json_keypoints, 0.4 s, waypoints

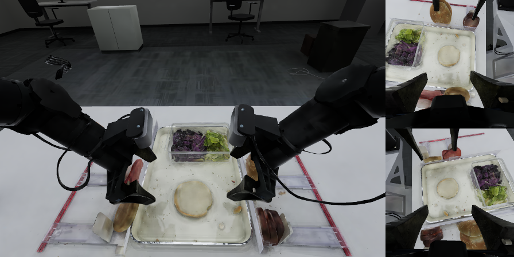R 242 -83 121, 11 56 -82, 98 -19 0, 100. L 239 95 113, 8 -53 -84, -99 -15 0, 100. Camera 5 -8 433, 77 3 -64, 1 -100 -3
{"right": {"points": [229.5, -150.2, 219.5, 183.4, -71.9, 120.9, 300.8, -94.7, 120.4]}, "left": {"points": [230.2, 159.4, 214.2, 180.1, 86.7, 113.2, 298.5, 104.0, 112.9]}}

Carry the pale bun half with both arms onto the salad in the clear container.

{"right": {"points": [249.6, -106.5, 143.0, 189.3, -38.7, 44.4, 308.9, -40.0, 42.8]}, "left": {"points": [254.2, 118.4, 139.5, 192.6, 51.5, 40.9, 312.2, 50.3, 39.6]}}
